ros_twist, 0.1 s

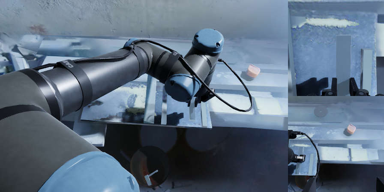R 379 -360 421, 47 -1 -88, -1 -100 1, 88. L 467 -152 95, 1 -6 -100, -5 -100 6, 22. Camera 73 -2 762, 53 4 -85, 5 -100 -2

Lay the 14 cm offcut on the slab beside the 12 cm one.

right_twist: {linear: {x: 0.000, y: 0.000, z: 0.000}, angular: {x: 0.00, y: 0.00, z: 0.00}}
right_gripper: {position: 0.088}
left_twist: {linear: {x: 0.003, y: 0.000, z: 0.011}, angular: {x: 0.00, y: 0.00, z: 0.00}}
left_gripper: {position: 0.000}
